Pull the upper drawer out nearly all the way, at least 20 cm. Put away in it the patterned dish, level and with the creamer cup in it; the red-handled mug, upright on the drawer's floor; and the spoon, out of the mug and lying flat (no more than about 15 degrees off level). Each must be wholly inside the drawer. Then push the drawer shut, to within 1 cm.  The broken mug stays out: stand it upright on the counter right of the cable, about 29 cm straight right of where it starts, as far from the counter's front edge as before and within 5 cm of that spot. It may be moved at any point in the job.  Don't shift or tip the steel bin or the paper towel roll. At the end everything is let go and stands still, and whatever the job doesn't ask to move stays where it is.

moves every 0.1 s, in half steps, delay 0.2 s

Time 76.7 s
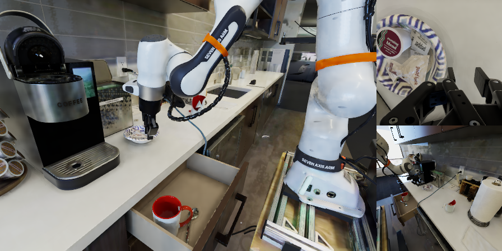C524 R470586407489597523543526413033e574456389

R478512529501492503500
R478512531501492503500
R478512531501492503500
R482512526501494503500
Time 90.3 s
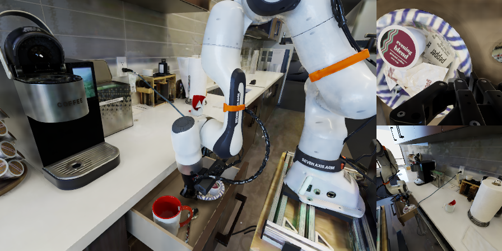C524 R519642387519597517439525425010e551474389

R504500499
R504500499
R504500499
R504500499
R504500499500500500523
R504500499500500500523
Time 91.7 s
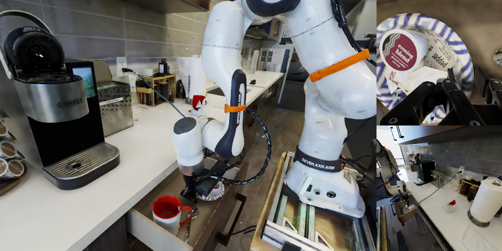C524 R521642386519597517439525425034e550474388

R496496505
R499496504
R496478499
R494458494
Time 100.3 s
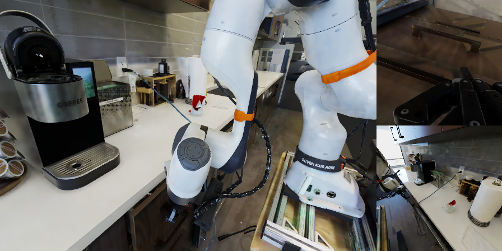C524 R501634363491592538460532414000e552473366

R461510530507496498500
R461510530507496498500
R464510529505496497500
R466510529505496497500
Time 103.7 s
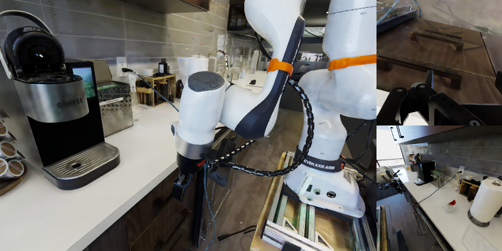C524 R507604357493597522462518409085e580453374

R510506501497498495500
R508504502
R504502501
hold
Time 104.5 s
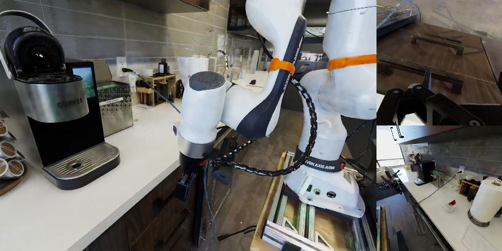C524 R509605357495598520463517409087e580452374

hold
hold
hold
hold
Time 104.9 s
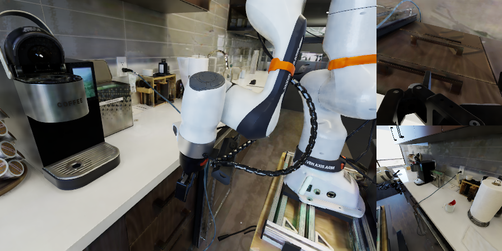C524 R510605357495598520463517409087e580452374

hold
hold
hold
hold
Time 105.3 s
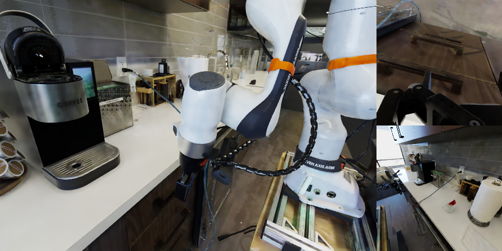C524 R510605357495598520463517409087e580452374

hold
hold
hold
hold
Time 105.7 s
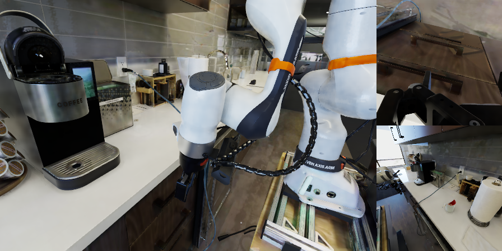C524 R510605357495598520463517409087e580452374

done
